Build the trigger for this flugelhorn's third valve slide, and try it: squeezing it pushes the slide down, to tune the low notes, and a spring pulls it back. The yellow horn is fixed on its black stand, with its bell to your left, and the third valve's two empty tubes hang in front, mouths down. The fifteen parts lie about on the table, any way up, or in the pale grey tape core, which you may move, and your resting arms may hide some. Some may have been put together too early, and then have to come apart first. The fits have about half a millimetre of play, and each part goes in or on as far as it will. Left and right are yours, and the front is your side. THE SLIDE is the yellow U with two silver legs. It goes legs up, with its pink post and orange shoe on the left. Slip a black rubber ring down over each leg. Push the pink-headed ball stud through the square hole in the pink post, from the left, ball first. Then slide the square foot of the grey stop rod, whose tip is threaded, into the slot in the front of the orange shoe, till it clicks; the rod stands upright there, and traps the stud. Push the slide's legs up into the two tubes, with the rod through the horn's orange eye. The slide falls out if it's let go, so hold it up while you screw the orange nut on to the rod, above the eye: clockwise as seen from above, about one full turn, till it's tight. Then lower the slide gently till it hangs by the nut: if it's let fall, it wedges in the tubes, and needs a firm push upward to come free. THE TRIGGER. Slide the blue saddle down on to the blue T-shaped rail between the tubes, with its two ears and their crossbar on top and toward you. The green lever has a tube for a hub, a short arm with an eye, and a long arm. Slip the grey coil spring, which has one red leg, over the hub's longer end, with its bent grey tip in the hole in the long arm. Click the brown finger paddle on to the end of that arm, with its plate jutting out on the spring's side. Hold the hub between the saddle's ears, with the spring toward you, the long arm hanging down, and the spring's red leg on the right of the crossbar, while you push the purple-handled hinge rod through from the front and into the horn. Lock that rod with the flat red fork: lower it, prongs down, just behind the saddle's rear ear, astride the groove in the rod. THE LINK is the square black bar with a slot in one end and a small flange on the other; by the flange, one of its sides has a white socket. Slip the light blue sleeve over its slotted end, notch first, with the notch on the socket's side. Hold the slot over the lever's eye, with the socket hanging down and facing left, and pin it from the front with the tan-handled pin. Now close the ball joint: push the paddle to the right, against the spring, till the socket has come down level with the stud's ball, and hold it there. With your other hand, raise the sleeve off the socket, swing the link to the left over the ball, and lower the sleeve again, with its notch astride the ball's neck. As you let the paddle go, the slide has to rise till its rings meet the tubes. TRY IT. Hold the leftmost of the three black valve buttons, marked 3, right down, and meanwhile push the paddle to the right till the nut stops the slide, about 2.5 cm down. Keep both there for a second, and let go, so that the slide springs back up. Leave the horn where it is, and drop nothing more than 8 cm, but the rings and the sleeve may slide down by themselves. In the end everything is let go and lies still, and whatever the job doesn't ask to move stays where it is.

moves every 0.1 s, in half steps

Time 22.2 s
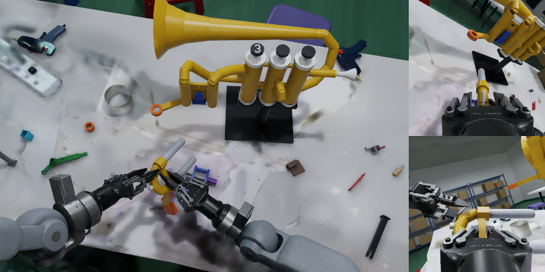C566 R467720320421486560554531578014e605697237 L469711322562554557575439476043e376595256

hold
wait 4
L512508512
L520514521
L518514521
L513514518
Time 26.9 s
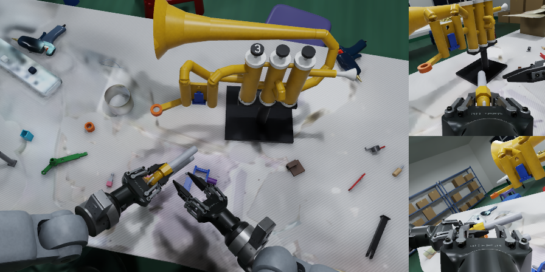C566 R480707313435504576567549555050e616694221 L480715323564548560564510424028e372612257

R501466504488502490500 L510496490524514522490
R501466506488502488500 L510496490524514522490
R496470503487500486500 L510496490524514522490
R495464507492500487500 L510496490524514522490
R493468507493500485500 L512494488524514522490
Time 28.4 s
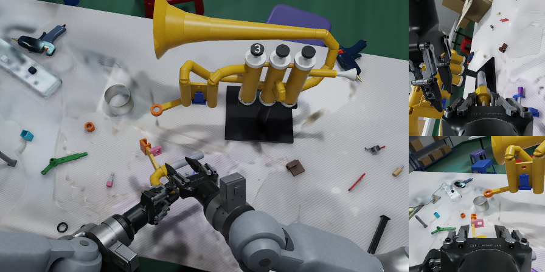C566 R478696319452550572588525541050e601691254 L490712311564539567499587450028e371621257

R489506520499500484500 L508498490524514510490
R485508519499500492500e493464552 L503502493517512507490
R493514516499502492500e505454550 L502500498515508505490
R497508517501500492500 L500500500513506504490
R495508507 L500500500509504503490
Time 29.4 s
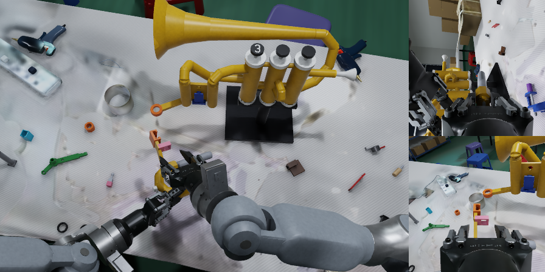C566 R474699324456555571589519541050e599680267 L492712308571528565484596476028e370625255

R501506504e504486511
Re504486510
hold
R504504501
R502504502
hold
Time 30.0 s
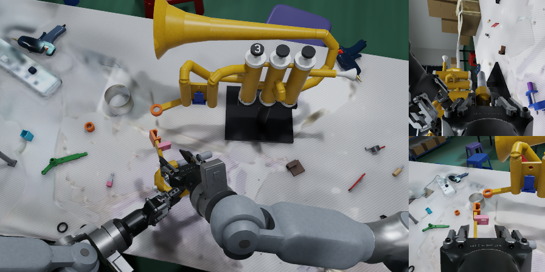C566 R474699325456555571589519541050e599679268 L492712309571528565484596477028e370625255

hold
hold
hold
R492510514
R484518525
R482518525
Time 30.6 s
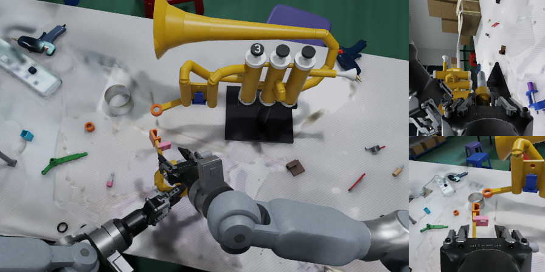C566 R473702328456555571589519541050e598679269 L492712309571528565484596477028e370625255

R485514521502500502500
R487510517
R488510510e493492509
R487508508e494492511
R490506510
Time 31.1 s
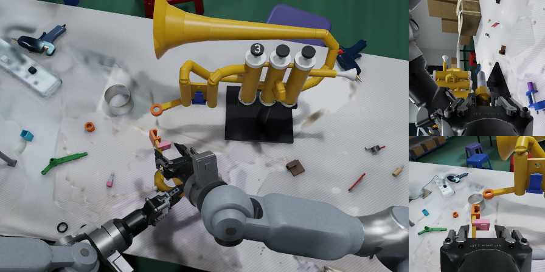C566 R470705331456554572589519541050e596678271 L492712309571528565484596477028e370625255

R490506510
R490504510
R493502505
R496500503500498502460
R496498501500498502460
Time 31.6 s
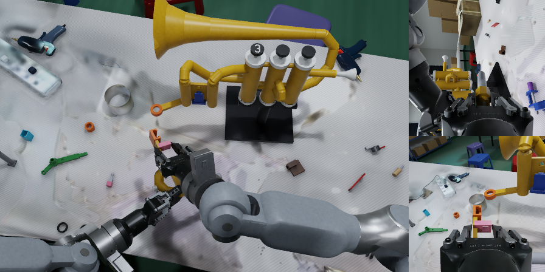C566 R468706333455554571589520542037e595678271 L492712309571528565484596477028e370625255

R500500502500500500460
R500500502500502500466
R500500502500502500466
R500500502500500500466
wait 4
L500500500500500500514
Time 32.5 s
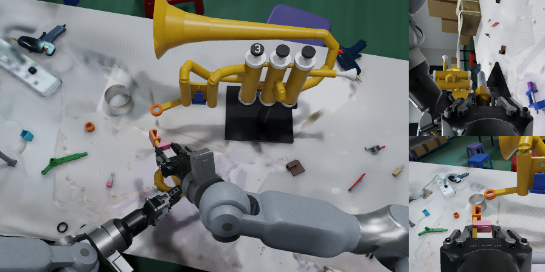C566 R468706333455554571589520541035e595678271 L491712309571528565484596477028e370625255

L500500500500500500510
L500500500500500500508
hold
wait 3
L479494483
L459486464
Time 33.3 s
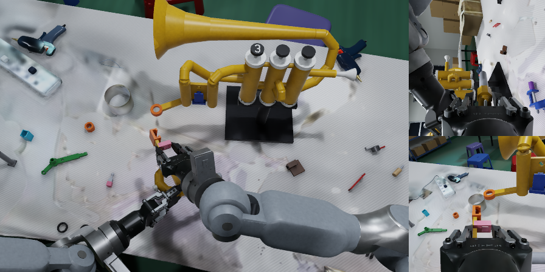C566 R469706333455554571589520541035e595678271 L489710307571526565484596478036e371621257

L446484461492504503510
L445476465489506504510
L444470469489508504507
L466484480490504504500
L459498487489506506500
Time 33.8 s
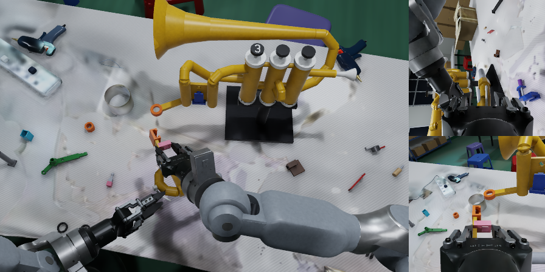C566 R469706333455554571589520541035e595678271 L477705299574534559481594470045e379597266

L443498486483510505500
L423500489484512511500
L450502494491508508500
L451510498492508510500
L438514495486512511500e543460525
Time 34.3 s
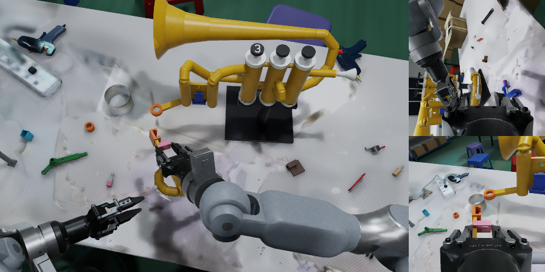C566 R469706333455554571589520541035e595678271 L463705295576545547473588460045e390582270

L420518498486514515500e550458528
L451512500492508510500
L452514502494508513500
L441520498491510516500
L423526501489512520500
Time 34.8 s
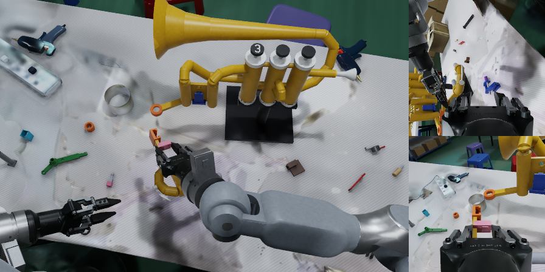C566 R469706333455554571589520541035e595678271 L448710294574557535459580455045e398575275

L451518500492508512500
L452520504494508513500
L441526500493510519500
L430528504492512524500
L434530503492510524500
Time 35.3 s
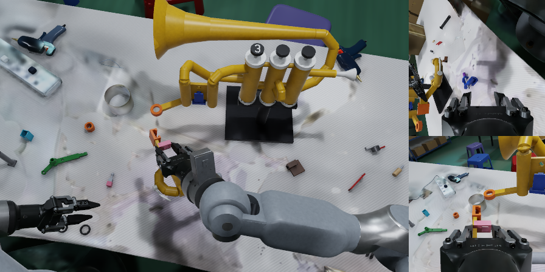C566 R469706333455554571589520541035e595678271 L435715293568569525446570453045e402573278

L432534508492510526500
L442528506494508523500
L443528508496508525500
L438536507495506527500
L453528508496506521500
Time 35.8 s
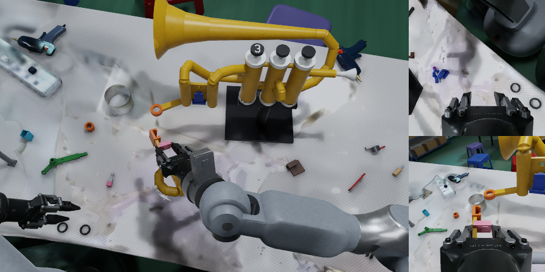C566 R469706333455554571589520541035e595678271 L417725293550585515428551453045e408573284

L455528508496506525500
L444536508493504532500
L465524506496504521500
L467526506496504523500
L452538506495502531500
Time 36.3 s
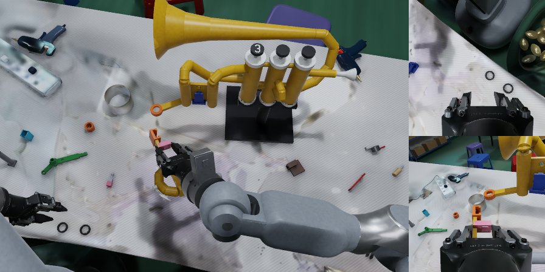C566 R469706333455554571589520541035e595678271 L406732294531594510418532454045e413573288

L474524504497502519500e512504512
L480524501497502517500e510506510
L472528505496502523500
L478528504496502521500
L490516504498502513500
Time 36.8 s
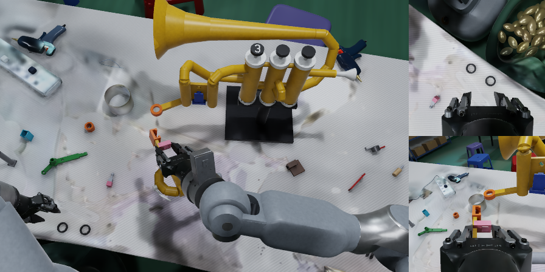C566 R469706333455554571589520541035e595678271 L397739294512599506412513454045e418576293

L494514503498502511500
L492518503498500511500
L496518503498500511500
L496514503497500509500
L499510504499502506500
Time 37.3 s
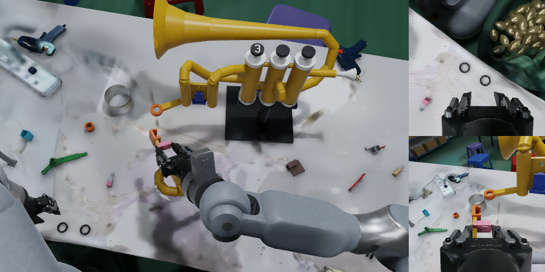C566 R469706333455554571589520541035e595678271 L395743294502600504411504454045e420578297

L494510503499502508500
L494510503499500508500
L498512502499500506500
L499508504
L501504504
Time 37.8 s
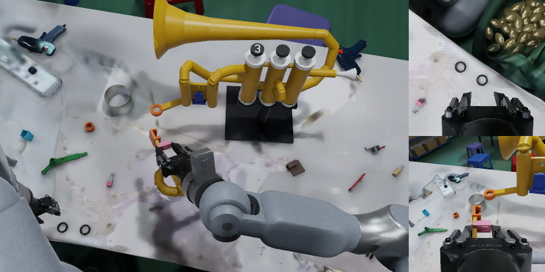C566 R469706333455554571589520541035e595678271 L394746294497600503411499454045e421580299

L499500504
L499500506
L499500506
L499500504
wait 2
L503526493500500502500
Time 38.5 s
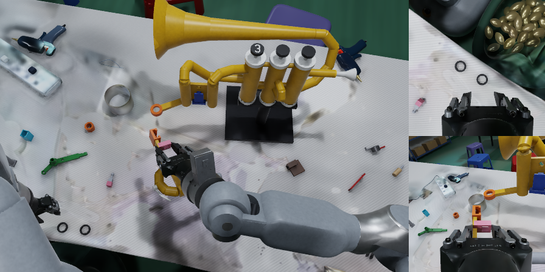C566 R469706333455554571589520541035e595678271 L394747295497600503411499454045e421581299

L506548487
L511552480
L504528489
L501524496
L500528500
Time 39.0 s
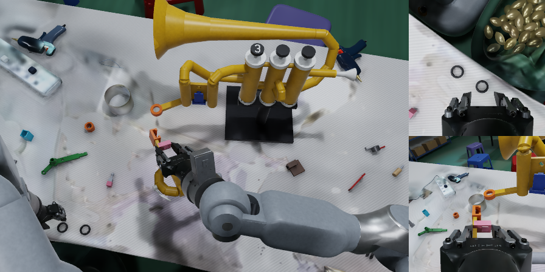C566 R469706333455554571589520541035e595678271 L395756292496600503411498454045e417589302

L502528498
L502522500
L500516498
L500514498
L500514500500500502500
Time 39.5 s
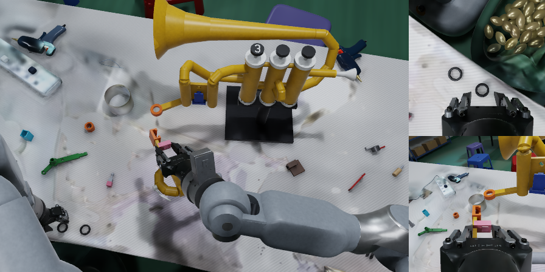C566 R469706333455554571589520541035e595678271 L395761292496600503411498454045e415594303

L502512500
L502512500e485508496
L500512498e483508495
L500506500502500500460
L502502500500500500460
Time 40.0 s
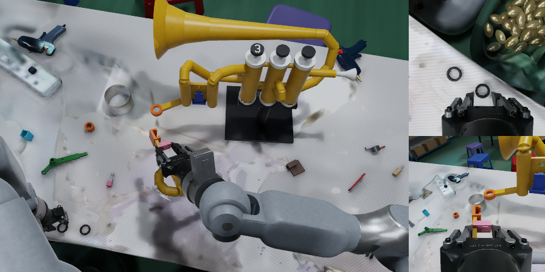C566 R469706333455554571589520541035e595678271 L395763292495600504411497454032e413595303

L501500496500500498466
L502500498500500498473
L500500498500500500473
L500500498500500500473
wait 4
R500502500507496495490 L500482498
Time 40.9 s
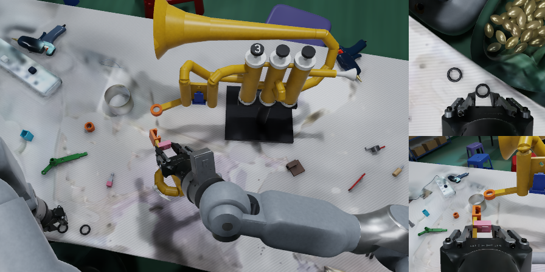C566 R469706333455553572589519542035e595678271 L395762292496600504411498454028e413594302

R498504498514492489490 L500464498
R497512494522488486490 L512448508500504500490
R495518495526484483490 L525440514500508498490
R495524495525482479490 L538442522500510498490
R495524497527484479490 L545448523500510498490
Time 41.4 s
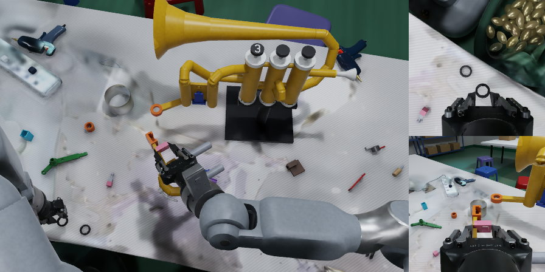C566 R468708333452543576584496555035e597674273 L400749295497600504409499459028e420583300

R500518498516492489490 L529470515502506498490e516468487
R497522496514490489490 L531472517502506498490e513468483
R496518501524486484490 L540462521500506498490
R500518500514492487490 L532470521
R498518498514492487490 L534472519500506498490
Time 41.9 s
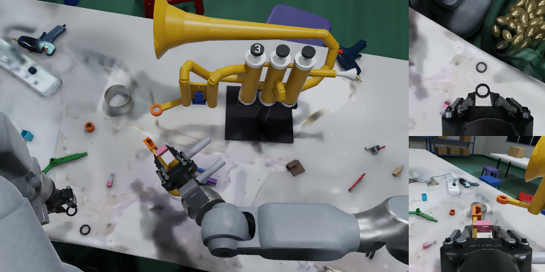C566 R467713332450537578578480560035e598672275 L408742300499600505407501463028e426575296

R494518499524486484490 L542462521500508498490
R495518497514490489490e500502498 L533472525502506500490
R496518499516490489490e500504498 L534474519502504500490
R494520499524486484490 L545464523500506498490
R500522498514492487490 L534472522502506498490
